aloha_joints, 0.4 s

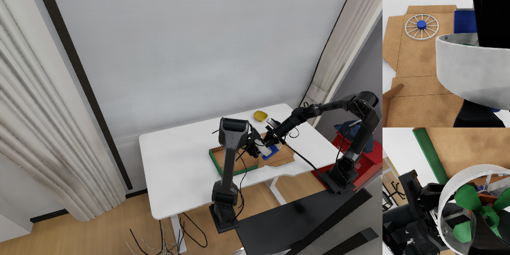R joints 21 98 -46 69 46 -8, 237 -37 180, -4 71 -70, -39 -66 -65, 21. L joints -30 105 -43 93 -39 -45, 235 7 146, -1 -76 -65, -100 -1 3, 34. Camera -323 530 961, 70 -20 -69, -28 -96 -1
[-0.525, 1.839, -0.758, 1.623, -0.684, -0.791, 0.34, 0.367, 1.704, -0.806, 1.197, 0.800, -0.133, 0.21]

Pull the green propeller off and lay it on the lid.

[-0.520, 1.839, -0.765, 1.637, -0.666, -0.808, 0.20, 0.301, 1.627, -0.797, 1.131, 0.854, -0.088, 0.09]
